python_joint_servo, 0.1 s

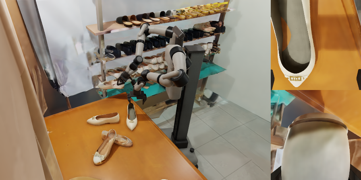R joints -90 35 -107 -115 -43 27 -59, 428 -74 303, 57 -20 -80, 36 93 2, 56. L joints -55 73 -74 -141 -8 57 -59, 308 184 274, 1 0 -100, -100 0 -1, 89. Camera 427 1343 1191, -8 -82 -56, -100 9 0
right.servo_j([-1.568, 0.612, -1.865, -1.999, -0.751, 0.471, -1.037])
right.gripper.move(0.056)
left.servo_j([-0.952, 1.271, -1.295, -2.466, -0.132, 0.997, -1.022])
left.gripper.move(0.089)

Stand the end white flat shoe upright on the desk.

right.servo_j([-1.549, 0.605, -1.895, -1.930, -0.840, 0.361, -0.911])
right.gripper.move(0.015)
